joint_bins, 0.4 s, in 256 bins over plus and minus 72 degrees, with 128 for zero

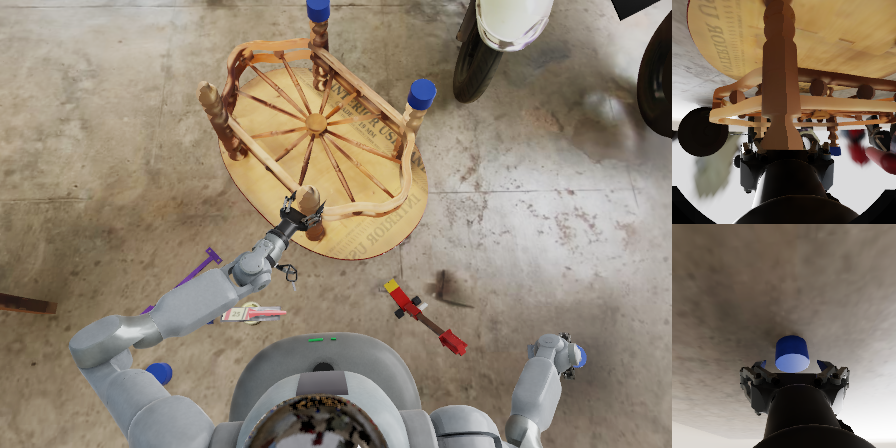R joints -76 58 60 59 -103 10 -45, 130 -807 64, -4 -61 -79, 100 -7 1, 96. L joints 22 -43 45 -98 125 4 22, 588 29 355, 81 -53 -26, 55 84 1, 73. Camera 149 -5 1426, 31 -3 -95, -1 -100 2

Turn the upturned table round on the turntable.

128 128 128 128 128 128 128 254 130 123 129 124 129 125 139 189
